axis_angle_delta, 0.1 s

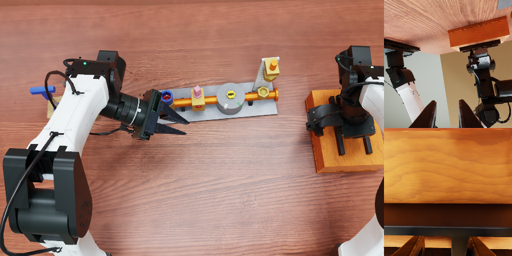R 330 -339 80, -2 -35 -94, 100 -1 -2, 34. L 307 72 181, -17 -87 -46, 94 -28 18, 18. Camera 37 41 896, 35 1 -94, -3 -100 -2

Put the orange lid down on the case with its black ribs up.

right position: 0.7 1.1 3.1; rotation: 0.03 -0.96 0.27 1.8
left position: 0.0 0.0 0.0; rotation: 0.29 0.94 -0.17 0.1; gripper: 2.0
